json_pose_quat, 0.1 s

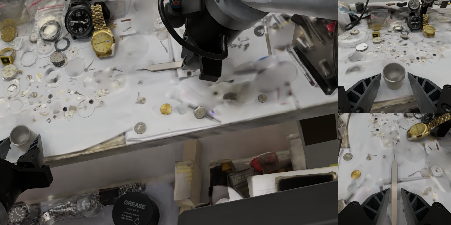R 488 129 12, 8 57 -82, 99 -14 0, 17. L 414 380 12, 81 -14 -57, -17 -98 -1, 44. Camera 3 1 854, 43 17 -89, -13 -96 -25
{"right": {"position": [0.488, 0.129, 0.012], "rotation": [0.198, -0.719, -0.626, -0.227], "gripper": 0.017}, "left": {"position": [0.414, 0.380, 0.012], "rotation": [0.037, 0.883, -0.079, 0.461], "gripper": 0.044}}

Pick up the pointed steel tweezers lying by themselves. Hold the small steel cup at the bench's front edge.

{"right": {"position": [0.488, 0.129, 0.013], "rotation": [0.200, -0.718, -0.625, -0.229], "gripper": 0.000}, "left": {"position": [0.412, 0.379, 0.015], "rotation": [0.038, 0.883, -0.080, 0.461], "gripper": 0.020}}
